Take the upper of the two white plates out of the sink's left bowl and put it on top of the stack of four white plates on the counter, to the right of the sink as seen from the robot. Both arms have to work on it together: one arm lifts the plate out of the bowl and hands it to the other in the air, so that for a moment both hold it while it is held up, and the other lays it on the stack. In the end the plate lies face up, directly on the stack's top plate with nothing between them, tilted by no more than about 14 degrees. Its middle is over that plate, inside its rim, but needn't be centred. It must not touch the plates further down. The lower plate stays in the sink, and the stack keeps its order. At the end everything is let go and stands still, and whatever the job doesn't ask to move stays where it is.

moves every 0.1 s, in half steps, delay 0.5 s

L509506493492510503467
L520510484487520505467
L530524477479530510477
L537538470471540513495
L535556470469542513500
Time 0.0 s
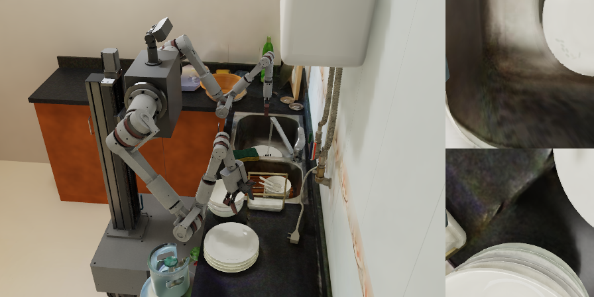C535 R518778558526597502428520434079e472782550 L556791758500600501492501400078e503777766

L533570470469542513500
L527592475473536513500
L522610478475534513500
L508596485483524510500
L501576492490514505500
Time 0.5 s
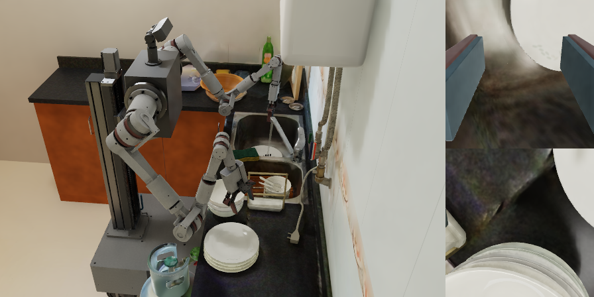C535 R518778558526597502428520434079e472782550 L563799752489598483466480408044e505775769

L500556496494510503500
L498542498496504504500
L500520498
hold
hold
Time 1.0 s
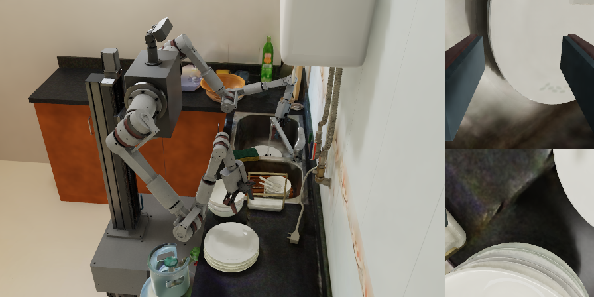C535 R518778558525597502428520434079e472782550 L568824745472590467444457429044e507773774

hold
hold
hold
hold
hold
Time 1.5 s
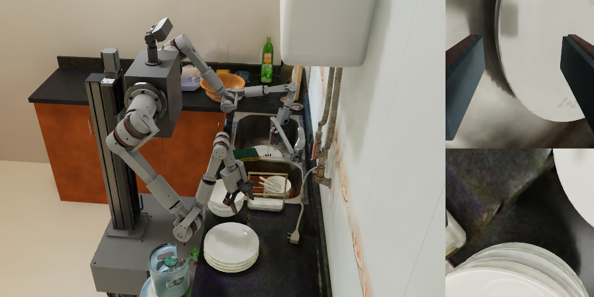C535 R518778558525597502428520434079e472782550 L568831744469589465443454432044e507773774

L502510502502502498483
L504518504502502498483
L502526502500500500489
L500532500
L498528498
L496522496
L496516496
L496514496
L498510496
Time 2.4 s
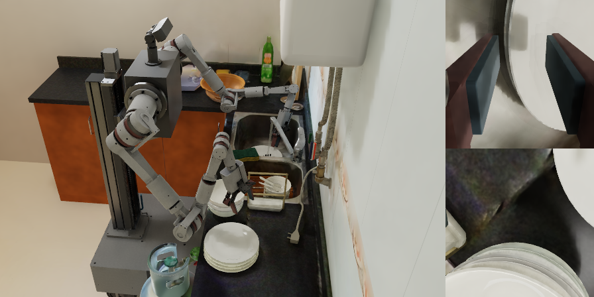C535 R518778558525597502428520434079e472782550 L569835744470589465442454433027e507773774

L498506498
L498504498
hold
hold
hold
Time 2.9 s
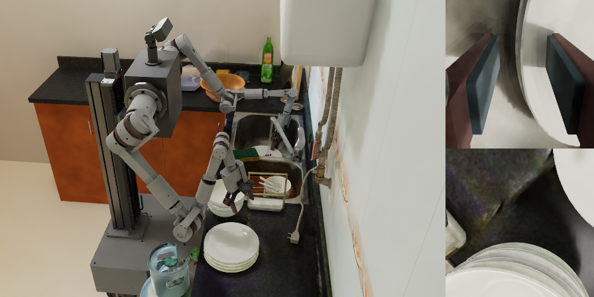C535 R518778558525597502428520434079e472782550 L569840744470589465442454433027e506774774

L496496498500502500490
L496492496500502500490
L498496498500500500477
L500500500500500500482
L500500500502498500486
L498500500502498500486
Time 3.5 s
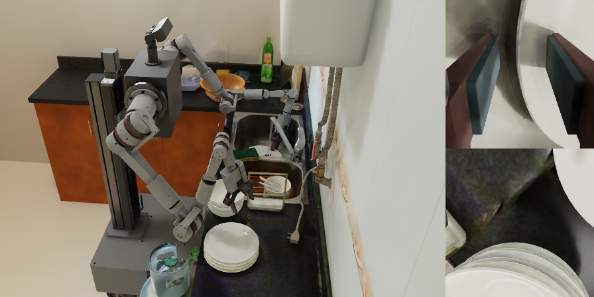C535 R518778558525597502428520434079e472782550 L568840743470589465441454433026e505774774

L500502500500498502486
L500498500
L500492500
L498486498
Re496498484 L498480498500500500488
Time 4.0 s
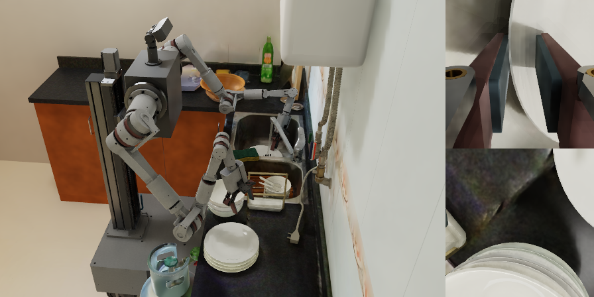C535 R518778558525597502428520434079e472782550 L568839743470589466440455434015e505774774

R512494501498498496500e500494482 L498474500500500500488
R522488500493494493500 L500466498500500500489
R539478506490490485500 L498454498
R551470507490488481500 L496446498500500500491
R563462509485486475494 L496436498500500498492
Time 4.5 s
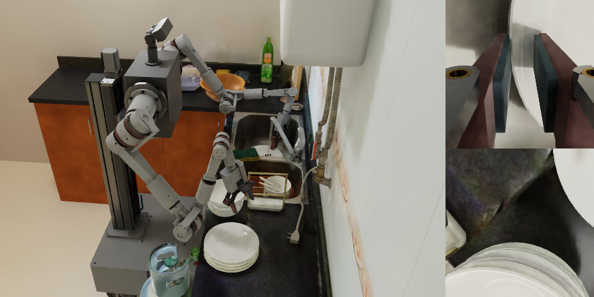C535 R518778558526597502428521434079e472782549 L567837743469589466441454433012e506774774

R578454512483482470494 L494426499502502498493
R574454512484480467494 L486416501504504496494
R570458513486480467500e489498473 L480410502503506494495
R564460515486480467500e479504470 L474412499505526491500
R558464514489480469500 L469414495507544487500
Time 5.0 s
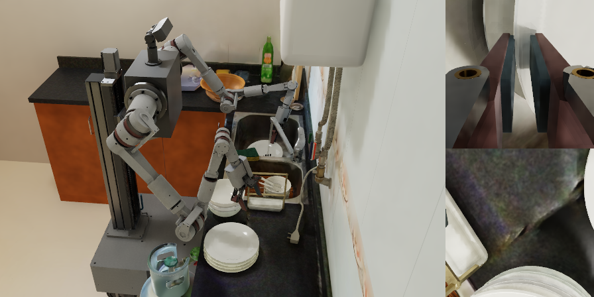C535 R529773559538593497436524427079e473780547 L566826743469589466442454433008e507773773

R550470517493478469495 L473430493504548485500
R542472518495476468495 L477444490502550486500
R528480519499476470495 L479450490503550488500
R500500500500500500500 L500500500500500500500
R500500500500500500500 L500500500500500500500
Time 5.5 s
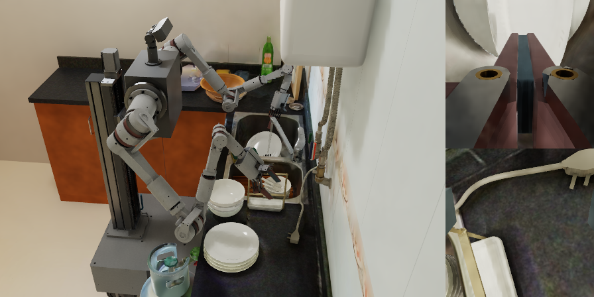C535 R549760562567574494460529413072e472780543 L560803744469592474430460440000e509770772

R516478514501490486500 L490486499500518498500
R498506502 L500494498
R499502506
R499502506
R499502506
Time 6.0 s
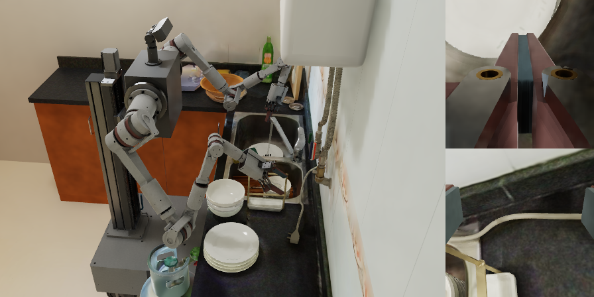C535 R557754564580559501479530407067e463784539 L556792742470594485413466464000e513767771

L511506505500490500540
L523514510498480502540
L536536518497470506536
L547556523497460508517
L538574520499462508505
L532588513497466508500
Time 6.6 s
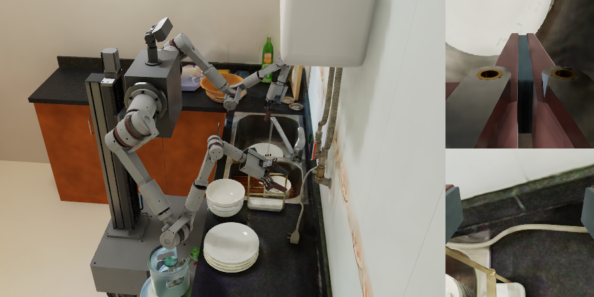C535 R558753565582557503482531407066e461785539 L556791741470594486412467467004e513767772

L521596508497472508500
L511598505499478506500
L504582500500486504500
L498564498500492502500
L498546498
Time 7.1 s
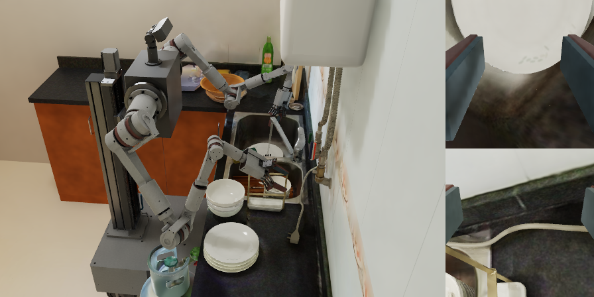C535 R558753565582557503482531407066e461785539 L566806745471592474428461442044e511768774

L498534498500498502500
L498516500
hold
hold
hold
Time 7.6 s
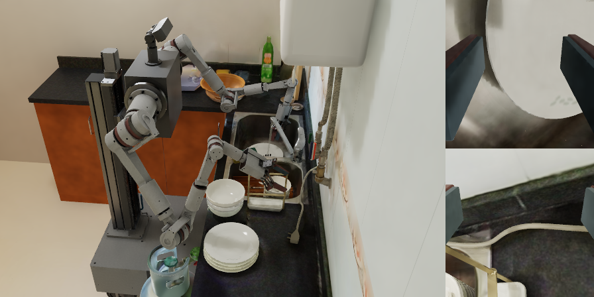C535 R558753565582557503482531407066e461785539 L569827746473591468440458432044e507773775

L502508502500500500488
L505516506498500500488
L505524506498500500492
L502530504
L498526500
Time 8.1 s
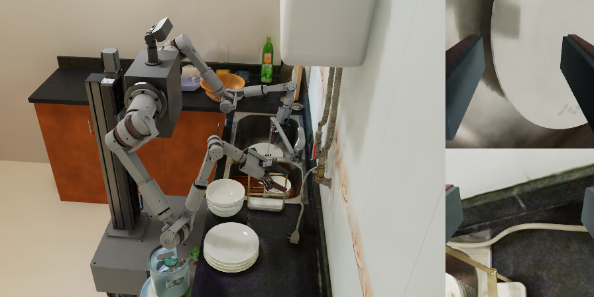C535 R558754565582557503482531407066e461785539 L569830746472591468441458431044e506773775

L496522498
L498518496
L498512496
L498508498
L498506498
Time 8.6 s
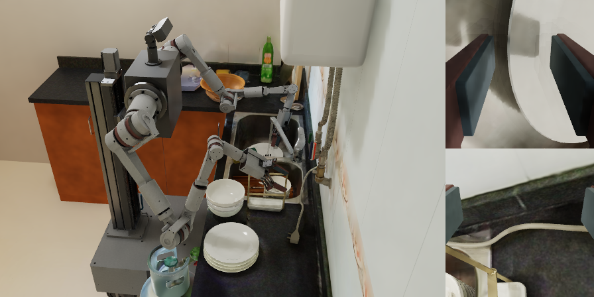C535 R558754565582557503482531407066e461785539 L570836746472590467441457432033e506773775

hold
hold
hold
hold
R500498500500500500480 L496496498500500502490
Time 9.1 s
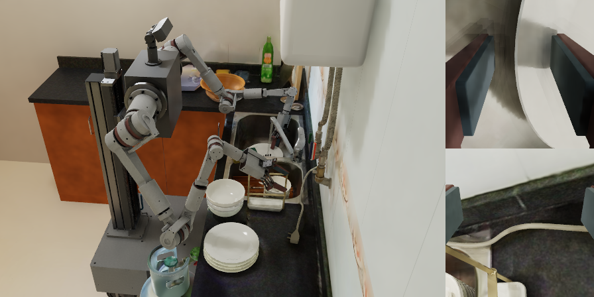C535 R558754565582557503482531407066e461785539 L569839746472590467441457432033e505774775

R500500500500500500480 L496492496500500502490
R500500500500500500488 L498496498500500500471
L500500500500498500476
L500500500502498500482
L500502500502498500482
L500502502500498500483
